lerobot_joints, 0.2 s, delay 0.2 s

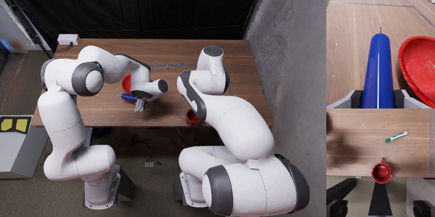R joints 1 -38 1 -159 0 120 46, 323 -243 309, -2 -2 -100, 1 -100 1, 78. L joints 9 29 -39 -133 71 123 -120, 441 80 72, 22 52 -82, 97 -22 13, 35. Camera -179 -43 1112, 47 -2 -88, -2 -100 2
{"right_j1.pos": 0.6, "right_j2.pos": -38.4, "right_j3.pos": 1.1, "right_j4.pos": -159.3, "right_j5.pos": -0.4, "right_j6.pos": 119.5, "right_j7.pos": 46.0, "right_grip.pos": 100, "left_j1.pos": 9.4, "left_j2.pos": 29.3, "left_j3.pos": -39.1, "left_j4.pos": -132.5, "left_j5.pos": 71.5, "left_j6.pos": 123.1, "left_j7.pos": -120.0, "left_grip.pos": 45}

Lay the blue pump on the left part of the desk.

{"right_j1.pos": 0.6, "right_j2.pos": -38.4, "right_j3.pos": 1.1, "right_j4.pos": -159.3, "right_j5.pos": -0.4, "right_j6.pos": 119.5, "right_j7.pos": 46.0, "right_grip.pos": 100, "left_j1.pos": 10.5, "left_j2.pos": 28.0, "left_j3.pos": -39.2, "left_j4.pos": -133.3, "left_j5.pos": 71.4, "left_j6.pos": 123.6, "left_j7.pos": -119.1, "left_grip.pos": 33}
